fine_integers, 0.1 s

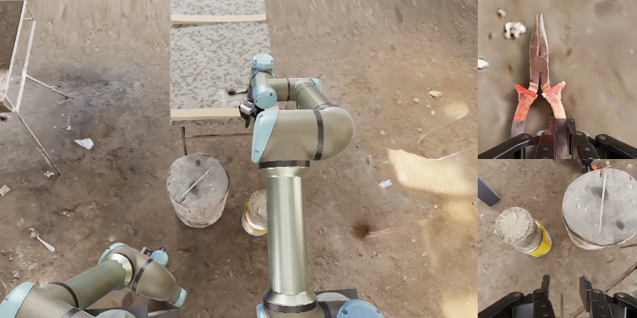R 722 -152 645, -29 9 -95, 60 79 -11, 37. L 297 347 22, 13 23 -96, 86 -51 -1, 14. Camera 83 -8 1866, 38 -6 -92, -7 -100 4
72213,-15162,64526,-9307,-26754,167,3716,29682,34715,2219,-25947,-14722,-3420,1383

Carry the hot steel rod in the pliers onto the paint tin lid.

72214,-15163,64528,-9316,-26751,184,3745,29799,34669,4720,-25954,-14731,-3430,5
